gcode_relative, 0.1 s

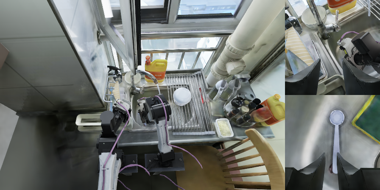R 324 -17 -141, 48 36 -80, 42 -89 -14, 18. L 252 73 222, 88 -41 -24, -45 -88 -17, 35. Camera -114 -4 982, 50 -2 -87, -4 -100 0

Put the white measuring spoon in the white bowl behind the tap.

T1 G91 G1 X0.0 Y0.0 Z0.0 A0.0 B0.0 C0.0 S18.7
T2 G91 G1 X0.0 Y0.0 Z0.0 A0.1 B0.0 C0.0 S34.8
